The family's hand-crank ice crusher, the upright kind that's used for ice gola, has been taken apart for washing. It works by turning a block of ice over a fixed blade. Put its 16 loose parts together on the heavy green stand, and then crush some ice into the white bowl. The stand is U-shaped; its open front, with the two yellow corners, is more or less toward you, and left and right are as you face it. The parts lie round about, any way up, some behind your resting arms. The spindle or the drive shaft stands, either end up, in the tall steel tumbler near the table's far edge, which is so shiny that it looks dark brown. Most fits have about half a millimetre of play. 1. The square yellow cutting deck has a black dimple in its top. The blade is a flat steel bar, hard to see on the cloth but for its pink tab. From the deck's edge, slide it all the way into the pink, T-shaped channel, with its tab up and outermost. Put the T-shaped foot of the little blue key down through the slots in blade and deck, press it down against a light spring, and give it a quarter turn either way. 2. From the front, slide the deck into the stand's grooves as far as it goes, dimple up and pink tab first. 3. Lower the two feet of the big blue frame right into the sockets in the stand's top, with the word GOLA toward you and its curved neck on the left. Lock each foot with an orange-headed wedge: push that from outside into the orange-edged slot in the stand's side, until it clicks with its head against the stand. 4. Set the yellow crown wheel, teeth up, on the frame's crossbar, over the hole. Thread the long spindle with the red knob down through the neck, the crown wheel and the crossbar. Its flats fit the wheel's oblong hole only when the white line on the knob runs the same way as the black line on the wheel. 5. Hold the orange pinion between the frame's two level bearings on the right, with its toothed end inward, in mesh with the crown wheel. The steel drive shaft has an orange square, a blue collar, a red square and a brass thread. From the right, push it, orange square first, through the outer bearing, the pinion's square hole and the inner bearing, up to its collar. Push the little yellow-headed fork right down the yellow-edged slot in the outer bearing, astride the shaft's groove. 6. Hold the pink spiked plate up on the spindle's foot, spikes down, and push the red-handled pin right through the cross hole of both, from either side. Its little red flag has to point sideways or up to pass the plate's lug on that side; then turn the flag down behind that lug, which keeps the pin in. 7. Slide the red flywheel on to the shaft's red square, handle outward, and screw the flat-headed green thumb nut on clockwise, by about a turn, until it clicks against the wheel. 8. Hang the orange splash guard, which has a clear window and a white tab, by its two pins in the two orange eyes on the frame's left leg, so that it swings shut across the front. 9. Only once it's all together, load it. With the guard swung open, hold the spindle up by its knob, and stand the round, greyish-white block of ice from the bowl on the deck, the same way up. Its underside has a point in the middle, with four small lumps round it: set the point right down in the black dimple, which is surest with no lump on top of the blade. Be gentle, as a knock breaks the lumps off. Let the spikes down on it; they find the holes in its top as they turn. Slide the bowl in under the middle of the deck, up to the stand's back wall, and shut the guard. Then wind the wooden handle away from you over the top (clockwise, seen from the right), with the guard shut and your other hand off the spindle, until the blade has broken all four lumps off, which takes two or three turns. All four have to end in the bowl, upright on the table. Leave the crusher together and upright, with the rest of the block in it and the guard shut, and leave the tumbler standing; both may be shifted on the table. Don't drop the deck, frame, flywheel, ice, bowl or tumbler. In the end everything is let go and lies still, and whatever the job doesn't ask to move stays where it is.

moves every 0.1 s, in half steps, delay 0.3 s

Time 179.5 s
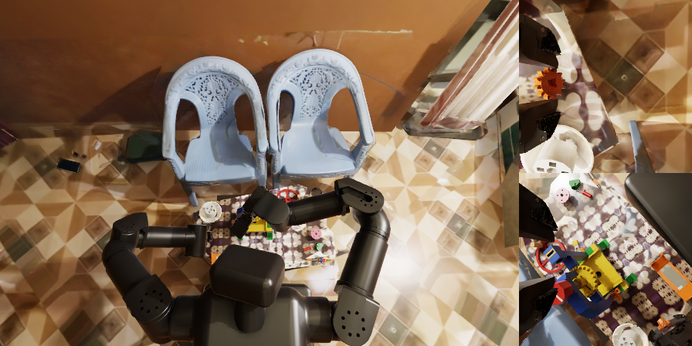C565 R499773331506599511422498563046e575692312 L428844328490597522507479597042e387722294

R595586448493532506500 L495498502
R592586449493532506500 L496498500
R593586452493534506495 L496498500
R594588450493534506495 L496498500
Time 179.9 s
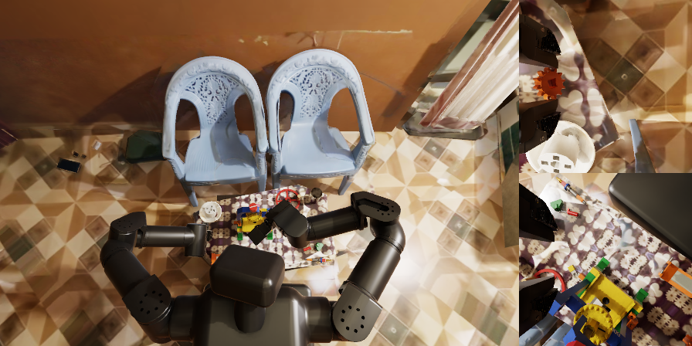C565 R517787323504600508438496579046e589701304 L428842328490597522507478597042e387720294

R593588452495534507495 L495498502
R591586451495532507500 L495498502
R593586452492532508500
R594586455493534506500e546512404
